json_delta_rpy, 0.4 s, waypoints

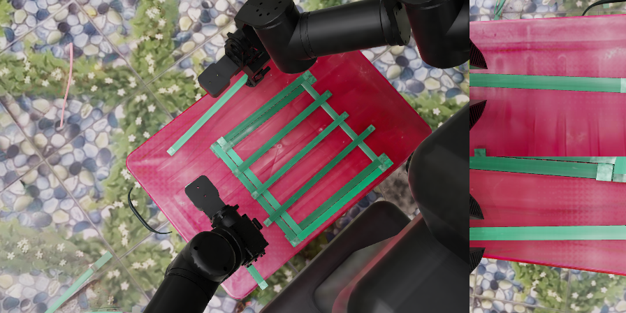R 484 -122 33, 4 0 -100, 100 6 4, 28. L 229 142 32, 0 -1 -100, -9 -100 1, 31. Camera 158 220 1230, 17 -16 -97, -68 -73 0

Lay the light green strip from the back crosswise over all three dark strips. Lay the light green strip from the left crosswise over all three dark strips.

{"right": {"position": {"x": 1.2, "y": 2.8, "z": -19.8}, "rotation": {"roll": 0.2, "pitch": -0.1, "yaw": 0.1}, "grip": 0.31}, "left": {"position": {"x": -0.6, "y": 4.2, "z": -19.4}, "rotation": {"roll": 0.1, "pitch": 0.3, "yaw": -0.9}, "grip": 0.34}}
